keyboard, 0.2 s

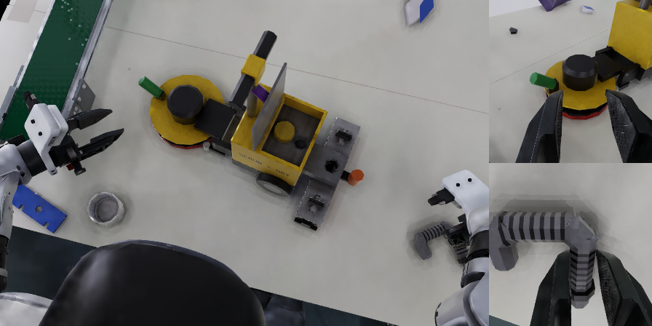R 345 742 90, -1 100 -4, 93 3 38, 18. L -198 634 248, 80 26 54, 56 -1 -83, 32. Camera 761, 0 96 28, 100 0 0

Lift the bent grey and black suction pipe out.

R> d1 x13
